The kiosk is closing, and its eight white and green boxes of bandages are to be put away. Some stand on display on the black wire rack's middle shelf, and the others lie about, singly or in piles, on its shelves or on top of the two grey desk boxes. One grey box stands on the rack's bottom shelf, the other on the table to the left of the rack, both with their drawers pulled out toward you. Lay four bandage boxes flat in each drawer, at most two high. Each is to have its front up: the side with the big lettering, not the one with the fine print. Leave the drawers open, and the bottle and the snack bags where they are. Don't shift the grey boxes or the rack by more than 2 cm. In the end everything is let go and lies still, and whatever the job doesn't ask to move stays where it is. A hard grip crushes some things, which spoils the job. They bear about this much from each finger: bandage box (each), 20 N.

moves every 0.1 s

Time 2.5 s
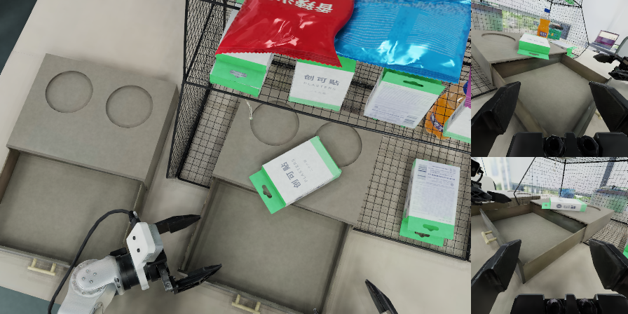C569 R539718278453505588588492547082e549703195 L491714297592509538539476411082e439707236

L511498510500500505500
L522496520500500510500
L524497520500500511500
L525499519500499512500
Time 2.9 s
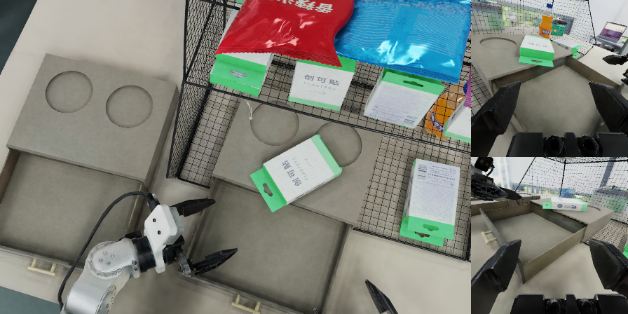C569 R539718278453505588588492547082e549703195 L498712303591517538541480411082e440707244

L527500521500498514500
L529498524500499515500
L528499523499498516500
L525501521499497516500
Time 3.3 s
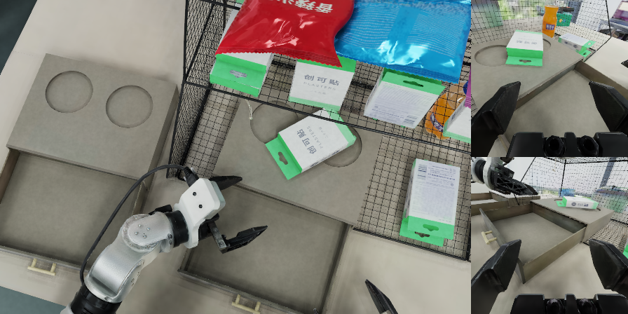C569 R539718278453505588588492547082e549703195 L508709312587530539544488411082e445706258

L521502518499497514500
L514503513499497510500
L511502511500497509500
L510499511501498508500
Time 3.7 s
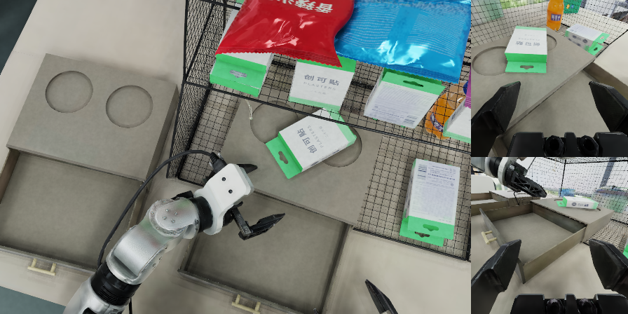C569 R539718278453505588588492547082e549703195 L514710316581541541548493412082e450704266

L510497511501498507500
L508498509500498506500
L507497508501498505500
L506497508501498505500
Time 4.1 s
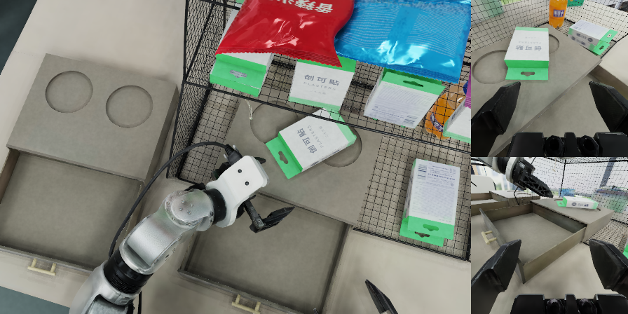C569 R539718278453505588588492547082e549703195 L517710318578546542549496413082e454702271

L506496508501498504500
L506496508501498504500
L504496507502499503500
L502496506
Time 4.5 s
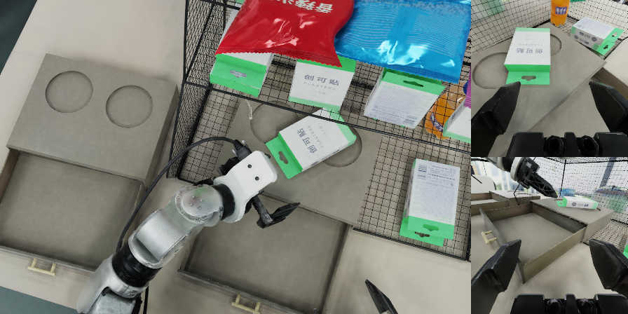C569 R539718278453505588588492547082e549703195 L519710320576550543550498413082e456701273

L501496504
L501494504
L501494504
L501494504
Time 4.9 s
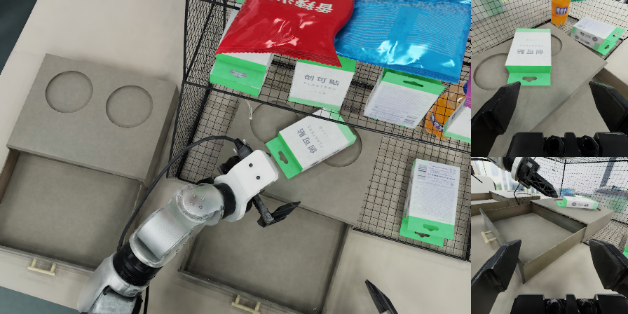C569 R539718278453505588588492547082e549703195 L519709320575550543550499413082e456701273

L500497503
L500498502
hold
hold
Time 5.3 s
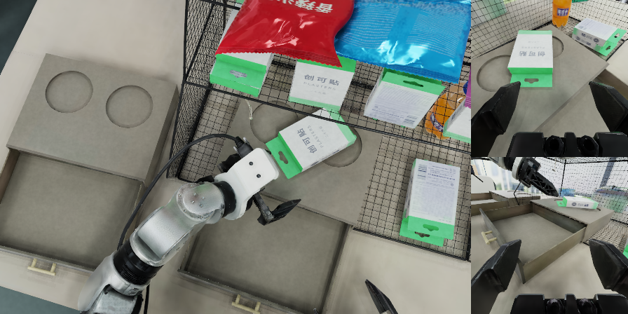C569 R539718278453505588588492547082e549703195 L519709321575549544550500414082e456700274

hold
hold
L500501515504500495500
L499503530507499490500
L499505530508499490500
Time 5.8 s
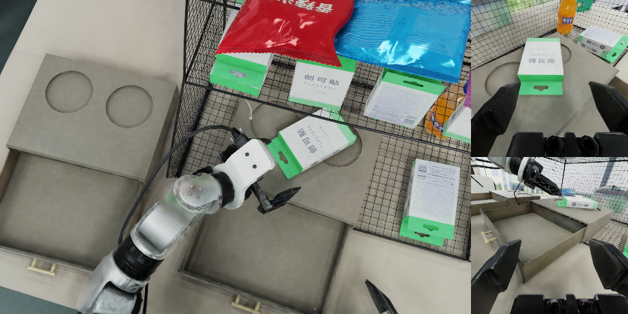C569 R539718278453505588588492547082e549703195 L519709327578542547552501414082e456700274

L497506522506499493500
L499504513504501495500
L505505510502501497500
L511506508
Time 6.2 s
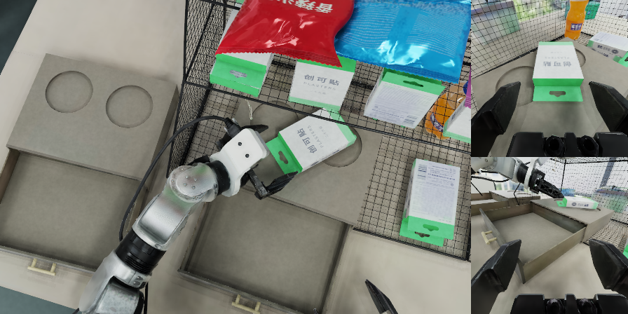C569 R539718278453505588588492547082e549703195 L519711333580535549552502415082e458701274

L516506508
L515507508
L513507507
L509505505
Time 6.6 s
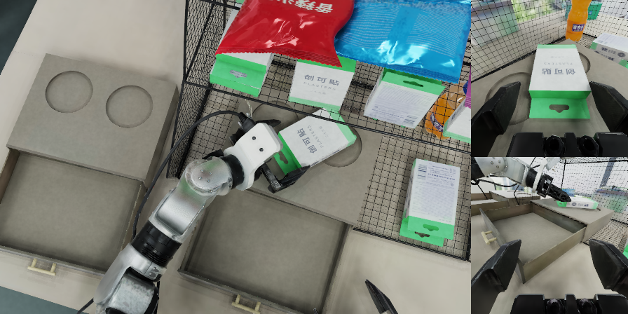C569 R539718278453505588588492547082e549703195 L524713336580535549552502415082e462700276

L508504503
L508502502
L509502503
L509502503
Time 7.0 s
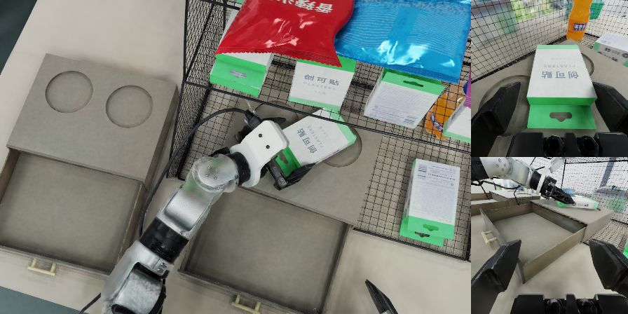C569 R539718278453505588588492547082e549703195 L526714337579535550552502415082e465699277

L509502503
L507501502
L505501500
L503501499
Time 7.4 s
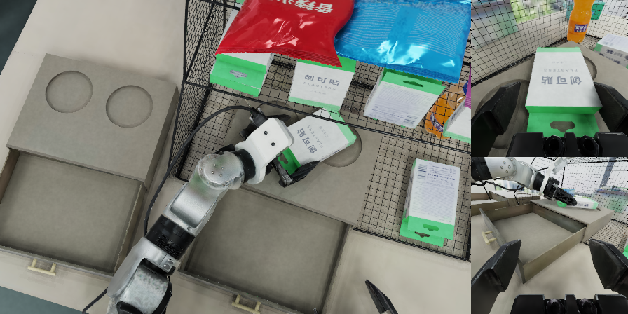C569 R539718278453505588588492547082e549703195 L528714339580534550552503415082e467698277

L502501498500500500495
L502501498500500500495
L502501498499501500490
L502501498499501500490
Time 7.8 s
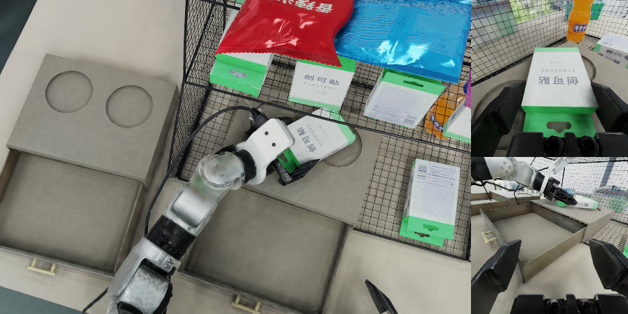C569 R539718278453505588588492547082e549703195 L528714338580534550552503415075e467698277

L501501498500501500490
L501501499500500500490
L501501499500500500495
L500501499500500500495
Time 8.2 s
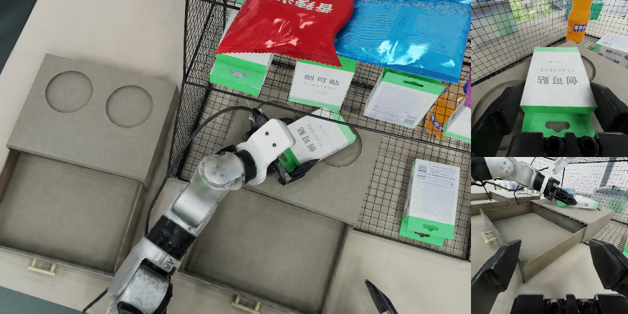C569 R539718278453505588588492547082e549703195 L528714338580534549552503414072e467698277

L500501499500500500495
L500501499500500500505
hold
hold
Re513493500
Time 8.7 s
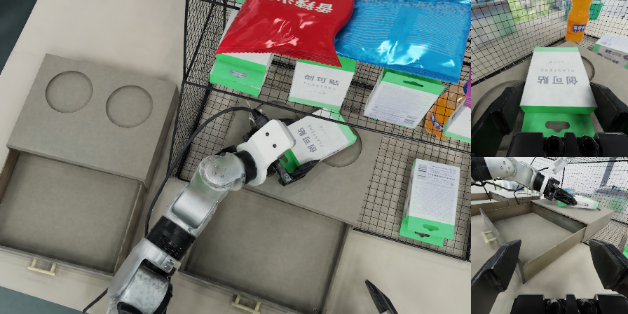C569 R539718278453505588588491547082e550702195 L528714338580534549551503414072e467698277

Re526486501
Re534481504
Re529483506
hold
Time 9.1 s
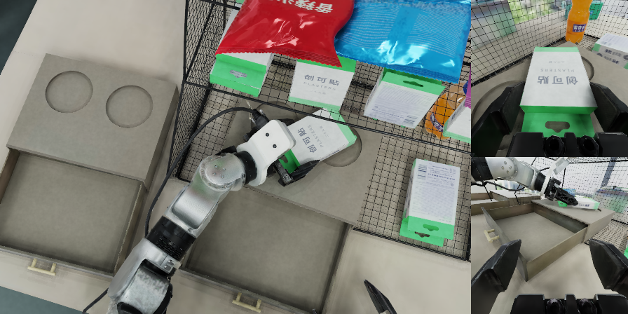C569 R539718278452505588587492548082e558698196 L528714338580534549552503414072e467698277

hold
R503501500
R503500500
R502500500
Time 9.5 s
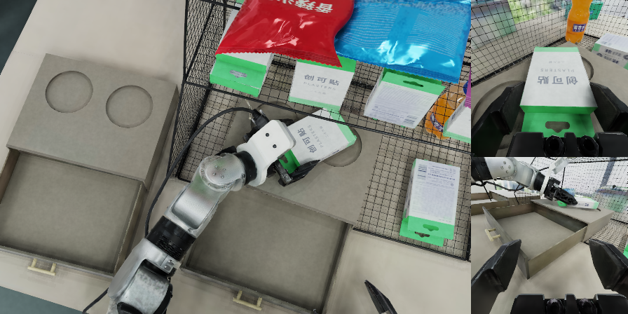C569 R539718278453505588588492547082e560697196 L528714338580534549552503414072e467698277

hold
hold
R499495506501501501500 L498495499
R498490512502502502500 L496490497
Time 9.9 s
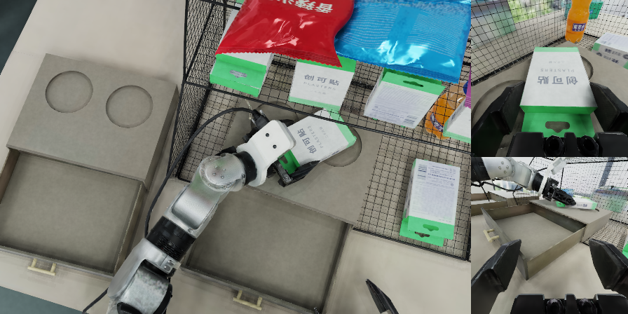C569 R539717279454504589588492546082e560697197 L528714337580535549551503414072e466699277

R496485518502503503500 L492489495501500498500
R495483521503504503500 L490488494501499497500
R493479526504505504500 L487487492502499496500
R493476529504506505500 L485485491503499496500
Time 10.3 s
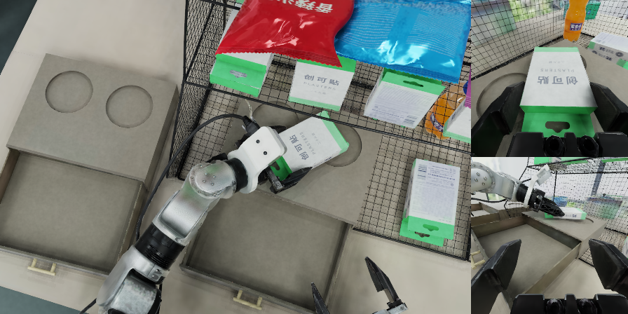C569 R538711287459498591591493541082e561700201 L524713334580534549552501414072e462701275

R494481523503505504500 L487486493503499496500
R493481523503506503500 L487485494503498496500
R493479527504507503500 L485486493502498496500
R491475531505508503500 L482486491502498497500
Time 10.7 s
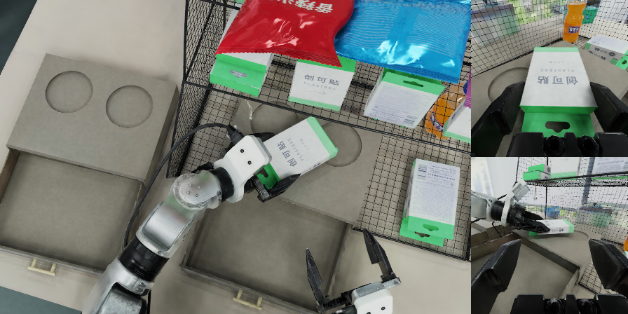C569 R536704296466493594594496534082e560703207 L520711331580532550553501415072e458703271

R494485520503506501500 L488488495502498497500
R493485519503507500500 L488488494502498497500
R492480524505509501500 L485489493502497497500
R490473530507510501500 L482488490502498497500
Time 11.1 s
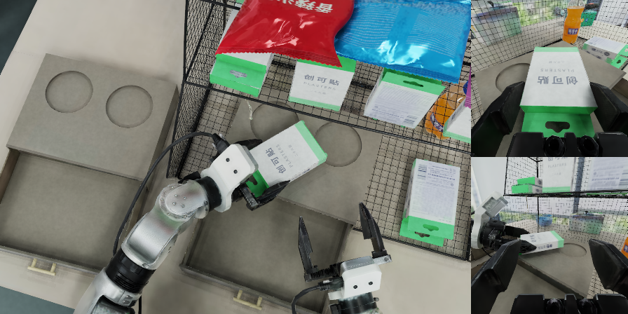C569 R533696306478486596597499522082e557708217 L515709327580530552555500416072e453705268

R493482520504507500500 L487488495502498498500
R494484520504509499500 L486488494502498498500
R493480524506511499500 L483490492502497498500
R491476527508512499500 L481490491502497498500
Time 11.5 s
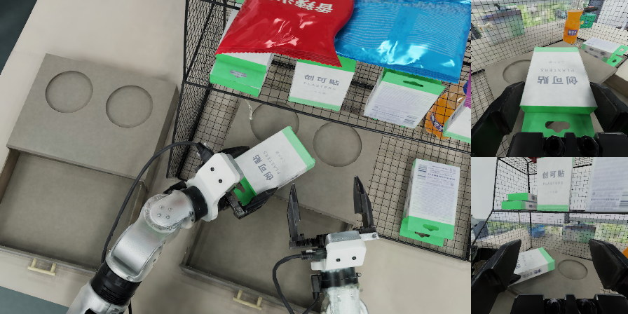C569 R531690313488480597599499513082e553710227 L510708324579529554556500417072e450706264

R493478527508514498500 L479487490502496498500
R492476528510515498500 L476487488502496498500
R493481521508512498500 L481489491502497498500
R493480520510512498500 L480488490502496498500
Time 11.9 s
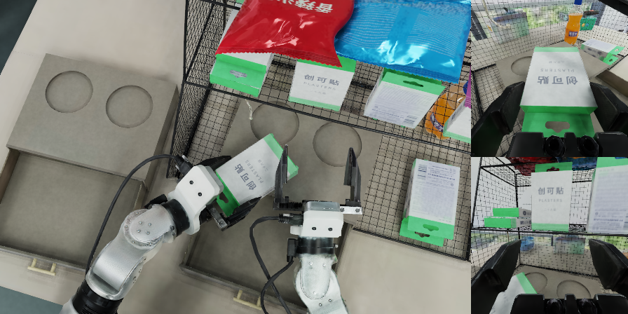C569 R529682323505470595600499494082e544710240 L503705319578527557559499420072e444706258

R492475521513514498500 L476488488501495499500
R490470524515516497500 L470488485501494499500
R491472523515517496500 L470487486501494499500
R493479516512513496500 L467487485501493500500
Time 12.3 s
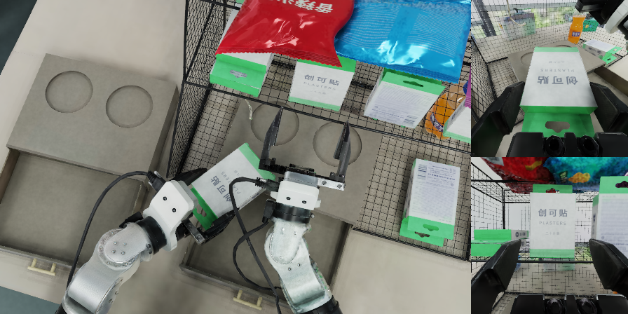C569 R526674332522456587597500475082e537705251 L494702313574527562564498424072e439706250

R495485510509509497500 L464487484500492501500
R496488504506505498500 L468489486500493501500
R495488502504502499500 L467490487499492502500
R495490500503500499500 L463492488498490503500
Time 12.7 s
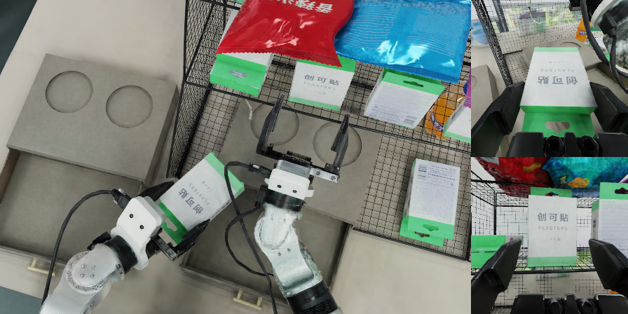C569 R527673334528452583595500468082e534702255 L484700308569529567570497429072e435705243

R494490499503499498500 L459494486497488504500
R493490499503499498500 L471495491499492503500e487487479
R493489498504499498500 L470498495497491503500e487485482
R493489499504499498500 L465501499495488504500
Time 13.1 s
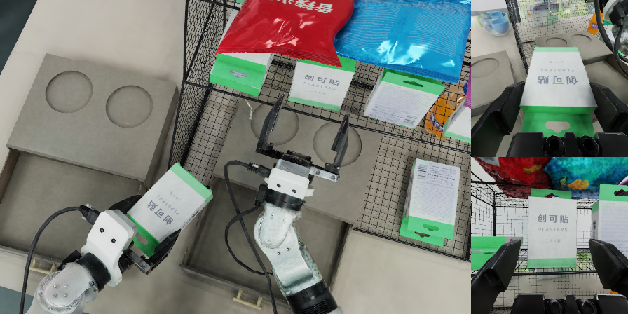C569 R527672334528451582595499468082e534702255 L472699304558536573579497438072e431700235

R494492499503499499500 L464502500495487504500
R496496499 L462507502493486505500
R497498499 L459510504491485506500
R498498500 L465509504492487505500e491486495
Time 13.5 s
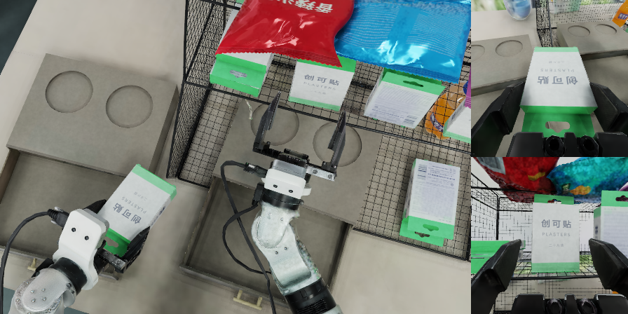C569 R525670334527449582595499468082e533701256 L460702304544545577587497451072e429697232

L466510504492487505500e491486497
L468510505492488504500
L468509506493488504500
L477507504495491503500
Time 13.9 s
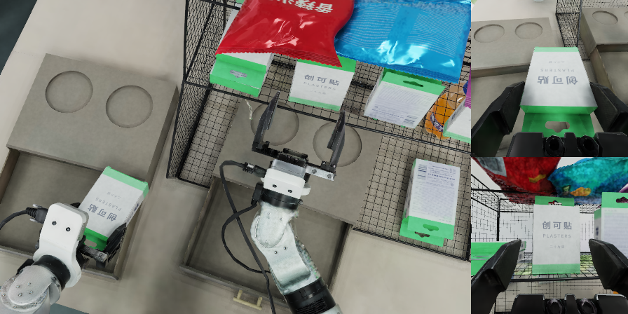C569 R525670334527449582595500468082e533701256 L451706305533554578593497463072e427694232

L480506503496493503500
L481505503496493503500
L481504503496493504500
L483503503496494503500
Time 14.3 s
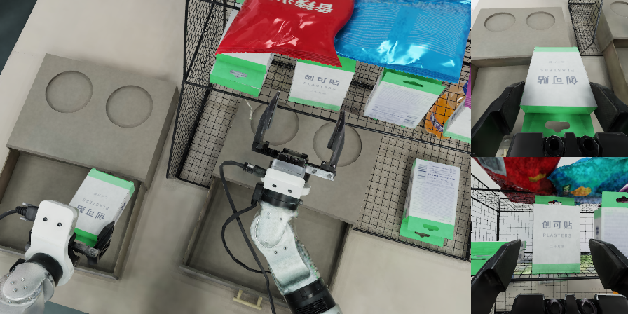C569 R525670334527449582595499468082e533701256 L446708305526559576595498469072e426693233

L486502503497495502500
L486502503498495502500
L486502502498495502500
L487501502498495503500
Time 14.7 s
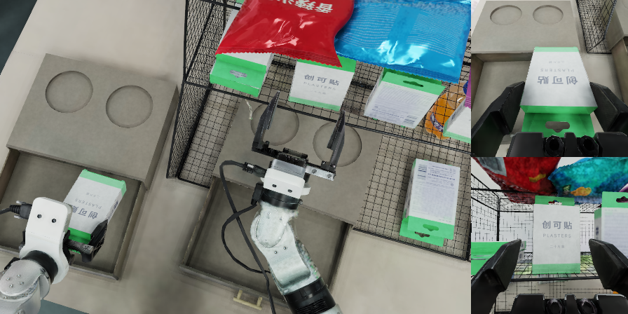C569 R525670334527449582595499468082e533701256 L443709306522562575596499473072e426693234

L488501502498496502500
L492499502499497502500e496493499
L493499501
L496498501
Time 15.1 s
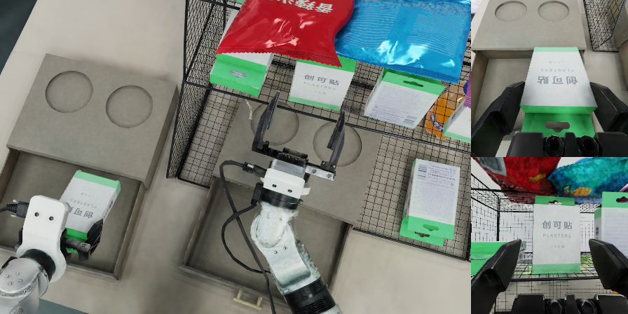C569 R525670334527449582595499468082e533701256 L441710306519563575597500475072e425691234

L496498501
L495499501
L495499501
L496499501
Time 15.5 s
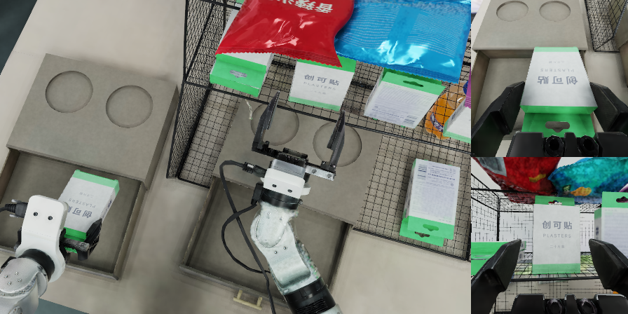C569 R525670334527449582595499468082e533701256 L441710306519563575597500476072e425691234

L497498501
L498499500
hold
hold
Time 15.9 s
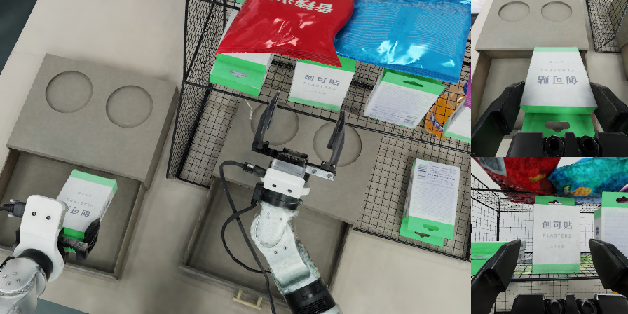C569 R525670334527449582595499468082e533701256 L440709306518563575597500476072e425691234

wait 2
R504500501498494502500 L501506504
R507499502495489503500 L502512507501500499500
R507499502495488504500 L503518509
R507501502496491503500 L504519509
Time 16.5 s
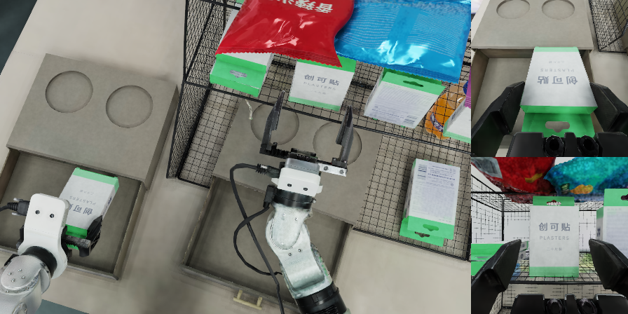C569 R527669334519452586598500478082e536702254 L440713308518563576597500477072e425692234

R503502501497495502500 L504519508
R503503500498498502500 L503521507
R503502502 L503521506
R504501505 L503520505
